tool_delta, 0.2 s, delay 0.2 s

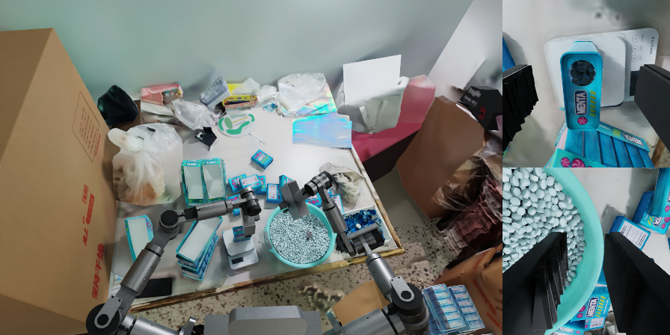R 165 1186 610, -18 95 25, -36 -30 88, 25. L -5 1242 542, 0 100 0, 19 0 -98, 72. Camera 1398, 1 82 57, 100 -1 0

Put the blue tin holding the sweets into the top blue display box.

R500500500500500500499 L496500504500499500498
